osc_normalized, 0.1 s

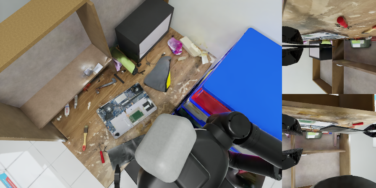R 53 -102 124, 87 49 0, 0 -1 100, 29. L 144 221 74, 75 -66 0, 0 0 100, 6. Camera 152 40 1092, 22 -19 -96, -66 -75 0

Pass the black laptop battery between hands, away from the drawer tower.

[0.000, 0.000, 0.000, 0.000, 0.000, 0.000, 0.35, -0.030, 0.025, -0.023, 0.008, -0.007, 0.117, 1.00]
